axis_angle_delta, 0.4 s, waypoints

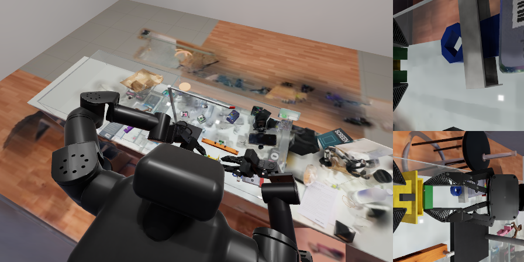R 338 -69 85, 1 82 -57, 100 -2 0, 26. L 340 42 20, -1 -61 -79, 100 -1 0, 42. Camera 22 -66 894, 46 21 -86, 41 -91 0

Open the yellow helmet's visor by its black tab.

right position: 0.1 -1.2 0.9; rotation: 0.69 -0.39 0.61 0.1; gripper: 2.6
left position: 0.0 0.0 0.0; rotation: 0.20 -0.61 0.77 0.1; gripper: 5.7
